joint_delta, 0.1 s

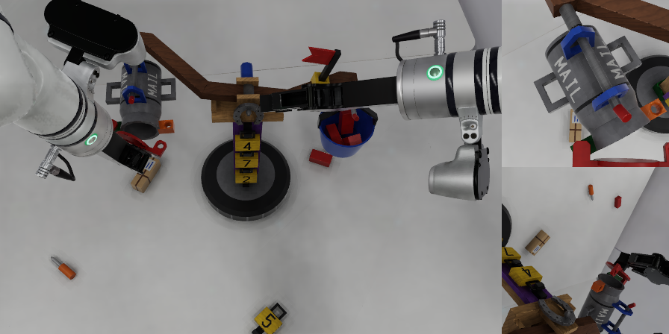R joints 27 77 -87 -94 104 68 -172, 397 -95 360, 33 81 -48, -41 58 70, 27. L joints -81 -71 144 87 94 70 142, 407 97 249, 25 -10 -96, -51 -86 -5, 10. Camera 93 -28 799, 46 -5 -89, -11 -99 0

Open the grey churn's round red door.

R500500500500500500500499 L569550474515456466735495
